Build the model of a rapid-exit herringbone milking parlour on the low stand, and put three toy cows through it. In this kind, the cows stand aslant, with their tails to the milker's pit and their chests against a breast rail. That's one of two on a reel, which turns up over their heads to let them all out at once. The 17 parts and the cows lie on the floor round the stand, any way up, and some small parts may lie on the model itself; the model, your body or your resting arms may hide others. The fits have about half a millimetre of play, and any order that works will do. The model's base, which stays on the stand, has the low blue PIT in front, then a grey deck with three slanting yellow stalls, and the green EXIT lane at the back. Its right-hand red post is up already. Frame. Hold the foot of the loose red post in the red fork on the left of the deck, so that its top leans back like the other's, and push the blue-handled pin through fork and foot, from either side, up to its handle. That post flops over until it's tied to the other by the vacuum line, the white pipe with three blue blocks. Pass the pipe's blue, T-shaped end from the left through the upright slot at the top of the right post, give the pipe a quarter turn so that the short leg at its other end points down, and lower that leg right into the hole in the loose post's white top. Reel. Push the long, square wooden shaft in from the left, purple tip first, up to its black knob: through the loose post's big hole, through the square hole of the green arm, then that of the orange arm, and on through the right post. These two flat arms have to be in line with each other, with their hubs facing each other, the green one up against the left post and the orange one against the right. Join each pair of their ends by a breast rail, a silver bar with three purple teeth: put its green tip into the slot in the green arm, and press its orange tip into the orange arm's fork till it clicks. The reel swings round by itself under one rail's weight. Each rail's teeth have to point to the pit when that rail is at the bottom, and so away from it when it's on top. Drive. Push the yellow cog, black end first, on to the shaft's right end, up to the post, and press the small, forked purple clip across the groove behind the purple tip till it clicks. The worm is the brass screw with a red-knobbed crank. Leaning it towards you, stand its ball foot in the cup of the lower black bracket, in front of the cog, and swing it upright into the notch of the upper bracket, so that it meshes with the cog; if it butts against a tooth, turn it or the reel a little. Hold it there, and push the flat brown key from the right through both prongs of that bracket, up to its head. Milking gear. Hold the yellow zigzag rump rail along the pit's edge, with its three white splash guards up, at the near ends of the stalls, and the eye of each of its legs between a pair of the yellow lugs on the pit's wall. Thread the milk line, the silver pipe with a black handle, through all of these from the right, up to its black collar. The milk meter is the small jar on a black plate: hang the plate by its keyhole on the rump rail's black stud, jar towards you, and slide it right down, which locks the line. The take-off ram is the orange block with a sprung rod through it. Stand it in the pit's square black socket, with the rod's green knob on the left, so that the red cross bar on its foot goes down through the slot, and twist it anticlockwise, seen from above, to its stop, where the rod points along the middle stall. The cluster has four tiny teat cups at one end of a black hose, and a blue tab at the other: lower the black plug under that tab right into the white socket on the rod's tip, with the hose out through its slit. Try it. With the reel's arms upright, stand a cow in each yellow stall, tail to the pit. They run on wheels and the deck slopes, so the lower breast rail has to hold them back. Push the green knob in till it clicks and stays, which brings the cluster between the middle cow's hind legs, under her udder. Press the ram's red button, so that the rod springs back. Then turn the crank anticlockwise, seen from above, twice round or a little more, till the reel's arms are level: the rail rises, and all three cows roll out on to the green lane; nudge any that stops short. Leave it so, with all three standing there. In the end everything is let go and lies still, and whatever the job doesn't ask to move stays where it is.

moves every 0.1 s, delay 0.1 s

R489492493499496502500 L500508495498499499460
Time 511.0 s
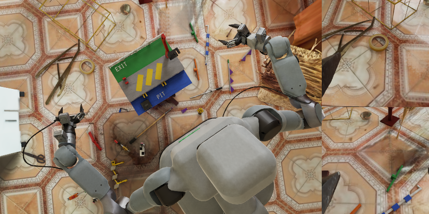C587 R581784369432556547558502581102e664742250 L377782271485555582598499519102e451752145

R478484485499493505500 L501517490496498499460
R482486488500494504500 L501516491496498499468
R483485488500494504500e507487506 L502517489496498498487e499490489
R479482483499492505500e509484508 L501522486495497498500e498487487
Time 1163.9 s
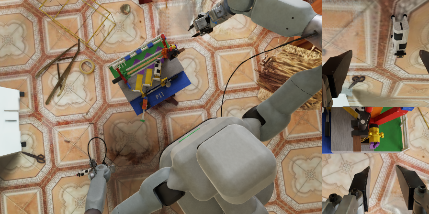C587 R532746352450587492451479585032e627640303 L383845172454588492518500402078e430697140

L481516484499495501500
L483511488500496502500
L487509492500497501500
L489507493
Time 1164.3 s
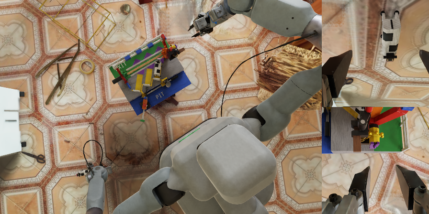C587 R532746352450587492451479585032e627640303 L377852165454588488524499403078e431704139

L490505495500498501500
L492504496
L493504497500498501500
L492504497
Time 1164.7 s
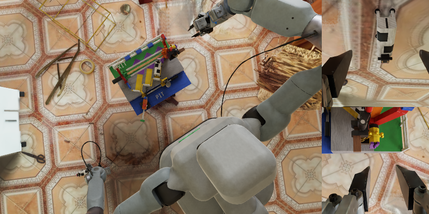C587 R532746352450587492451479585032e627640303 L375855163453587486526499404078e432708138

L493504498
L493503497500499500500
L494501499
L495499500
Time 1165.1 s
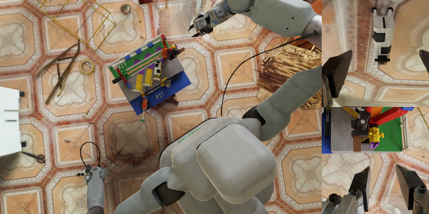C587 R532746352450587492451479585032e627640303 L373857161454587485528498404078e433710138

L497499501
L498499502
L498499502
L498499502
hold
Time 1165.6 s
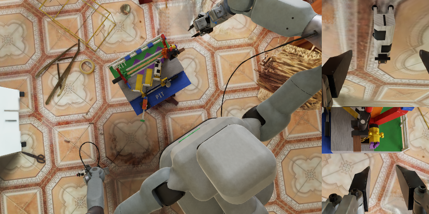C587 R532746352450587492451479585032e627640303 L373857161454587485528498404078e433710138

hold
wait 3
L496508498500500501486
L492515496501501501486
L491519495501501501490
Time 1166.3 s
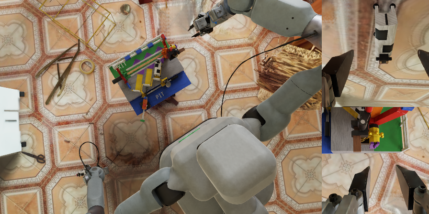C587 R532746352450587492451479585032e627640303 L371859161453587486527499404071e433712138

L488516493
L494510496
L493508496
L493509498
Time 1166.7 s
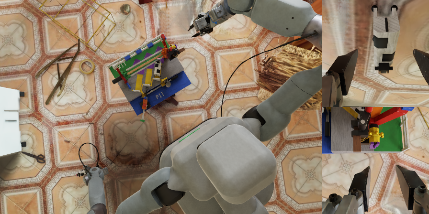C587 R532746352450587492451479585032e627640303 L368864160452587486527500404066e435719138

L495510498
L495507498
L496507498
L497504498
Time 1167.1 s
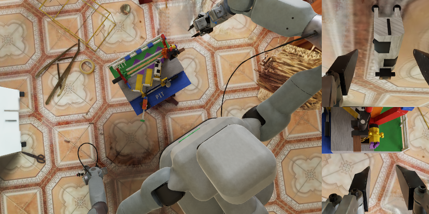C587 R532746352450587492451479585032e627640303 L366868159452587486527500404066e436723139

L498504498
L497505498
L497507499
L498504499
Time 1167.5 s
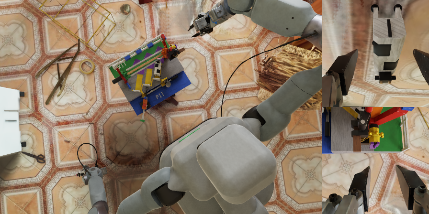C587 R532746352450587492451479585032e627640303 L365870159452587486527500404066e437725139

hold
hold
hold
hold
L500500499500501500460
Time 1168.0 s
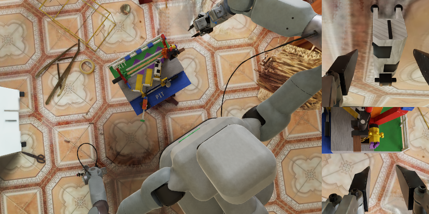C587 R532746352450587492451479585032e627640303 L365870159452587486527500404066e437726140

L500500500500501500460
L500500498500500500460
L500500498500500500464
L500500499500500500471
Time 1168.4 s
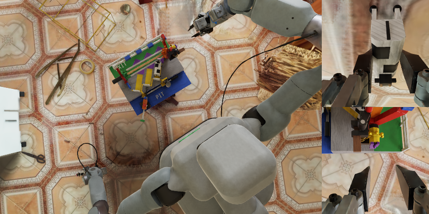C587 R532746352450587492451479585032e627640303 L365871159452587487526500404030e437726140

L500500499500500500471
L500500499500500500471
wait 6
L500481500
L500462500
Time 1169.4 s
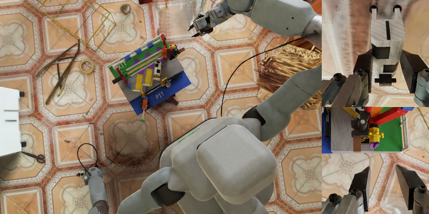C587 R532746352450587492451479585032e627640303 L365870158452587487527500404030e436724139

L504453517499505501490
L518459533499510500490
L528464543500513499490
L528464541499513499490
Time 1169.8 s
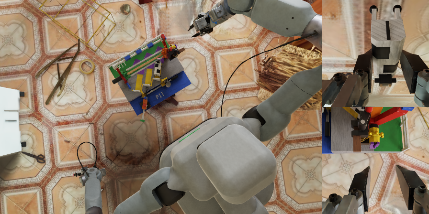C587 R532746352450587492451479585032e627640303 L367852165450586489519498402030e432707139

L529464542498513499490
L528463542498514499490
L528463543499514499490
L526462543500514499490
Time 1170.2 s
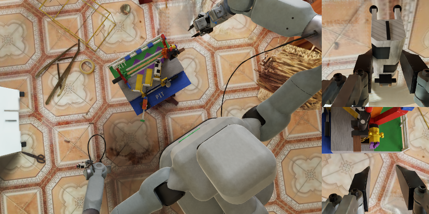C587 R532746352450587492451479585032e627640303 L378836180449586495500494400030e430692141

L527463544500514499490
L527462543499514499490
L529462544500514499490
L527461543500515500490
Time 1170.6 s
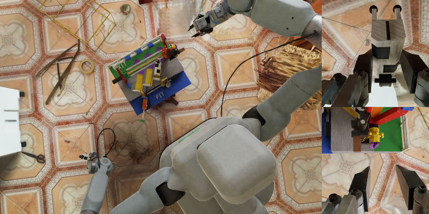C587 R532746352450587492451479585032e627640303 L388821196450587503480492402030e429679144

L529463542500515499490
L529463542500515499490
L530463542501516499490
L531463541501516498490
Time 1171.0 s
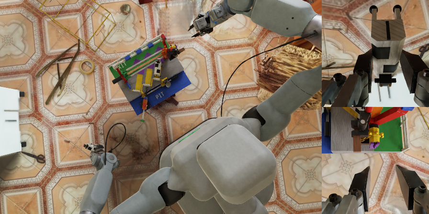C587 R532746352450587492451479585032e627640303 L400806211453587512460491409030e431668147

L532466538501517498490
L532469537502517498490
L532477529503516497490
L529481525503515496490
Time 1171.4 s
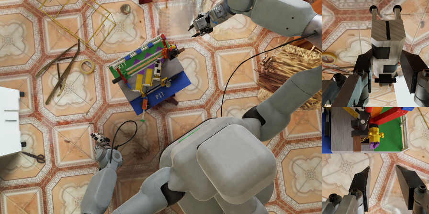C587 R532746352450587492451479585032e627640303 L413794226461589524439494421030e435657149

L527483519502514496490
L526481521503515498490
L515488513502509499490
L517485515501511498490
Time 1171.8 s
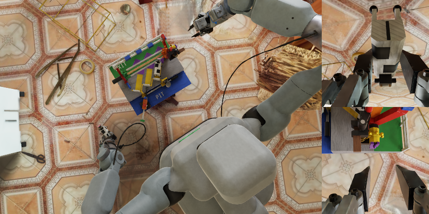C587 R532746352450587492451479585032e627640303 L424788233471590533424500435030e440649150

L524476523501517498490
L525467529501519500490
L525464529501519500490
L522462532501519501490
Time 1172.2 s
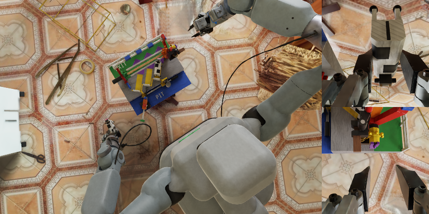C587 R532746352450587492451479585032e627640303 L434778242482591539411502454030e445643150

L520462534501519502490e509494496
L519472534502515502490e498502500
L516480532502511502490
L519489530501510501490
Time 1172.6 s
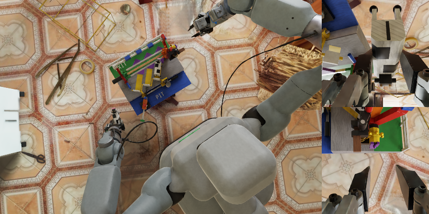C587 R532746352450587492451479585032e627640303 L443766254491590542403501476030e447640151

L519492532502509501490
L520496531502508500490
L520498531502507500490
L520499531502507501490
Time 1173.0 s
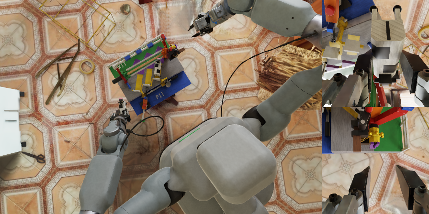C587 R532746352450587492451479585032e627640303 L451764266496589545401501488030e441641160

L520500531502507501490
L520502531502506501490
L519503531501505501490
L520504530501505501490
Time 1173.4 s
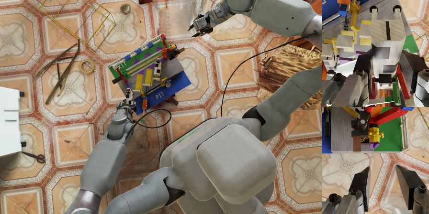C587 R532746352450587492451479585032e627640303 L459764278499588547400500497030e437640176

L519504531502505501490
L520505530502505500490e497503537
L519505530502505500490e498504536
L519506530502504500490
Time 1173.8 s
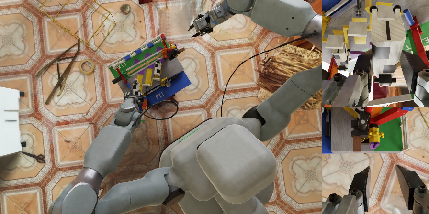C587 R532746352450587492451479585032e627640303 L467767290501588548400500504030e437639192

L518506529502504501490
L511503519502503501490
L509502516
L510503517502502500490
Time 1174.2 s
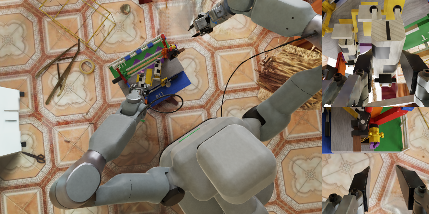C587 R532746352450587492451479585032e627640303 L474769299503587550400499508030e437640205

L510503517502503500490
L507502513
L507501512
L506500510
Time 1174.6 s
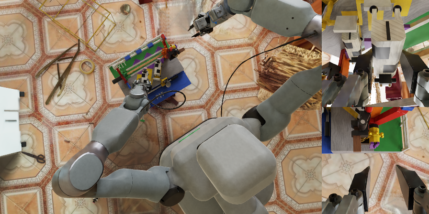C587 R532746352450587492451479585032e627640303 L477771305504586551401499511030e438642211

L505500508501501500490
L504500508
L504501508501501500490
L504500508
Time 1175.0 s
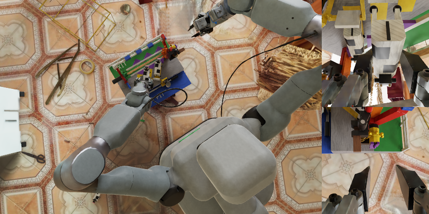C587 R532746352450587492451479585032e627640303 L479772307505586551401499511030e439642215

L503500506501501500490
L502499504
L501498502
L501498502
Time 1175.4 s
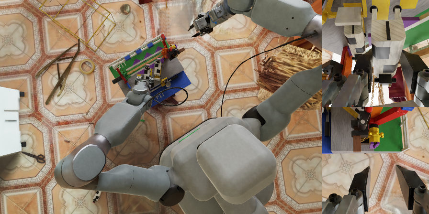C587 R532746352450587492451479585032e627640303 L480772309505586551401499512030e439643216

L501498502
L501498502
hold
hold
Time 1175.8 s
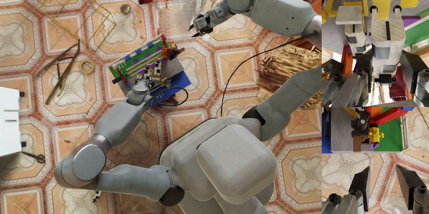C587 R532746352450587492451479585032e627640303 L480772309505586551401499512030e439643216

hold
hold
hold
hold
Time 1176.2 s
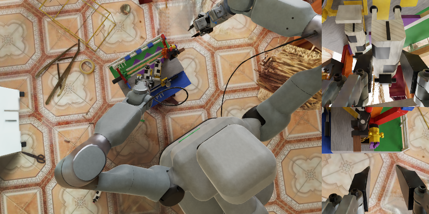C587 R532746352450587492451479585032e627640303 L480772309505585552401499512030e439643216

hold
hold
hold
hold
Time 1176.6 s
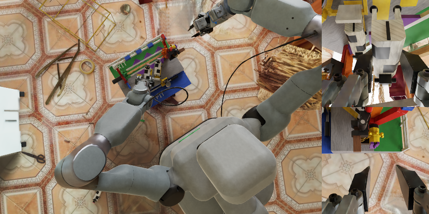C587 R532746352450587492451479585032e627640303 L480772309505585552401499512030e439643216

hold
hold
hold
hold
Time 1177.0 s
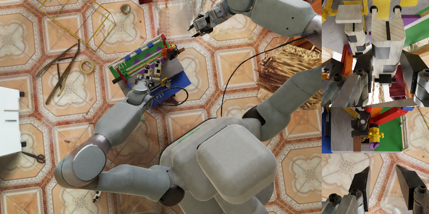C587 R532746352450587492451479585032e627640303 L480772309505585552401499512030e439643216

hold
hold
hold
hold
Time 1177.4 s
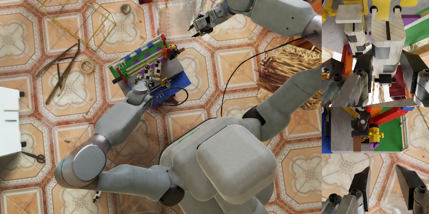C587 R532746352450587492451479585032e627640303 L480772309505585552401499512030e439643216

hold
hold
hold
hold
